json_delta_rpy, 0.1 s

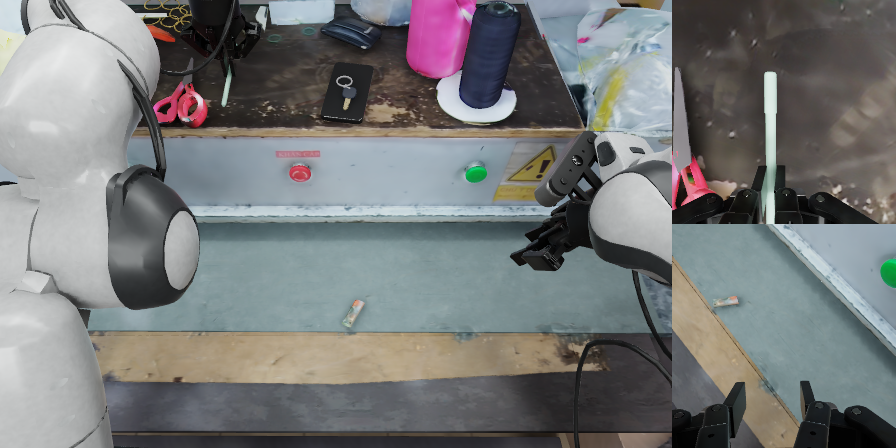R 429 -276 294, 28 35 -89, 79 -62 0, 44. L 755 194 370, 11 0 -99, 0 -100 0, 10. Camera -2 7 933, 59 0 -80, 0 -100 0

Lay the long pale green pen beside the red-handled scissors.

{"left": {"position": {"x": -0.1, "y": -0.3, "z": -3.7}, "grip": 0.00}}
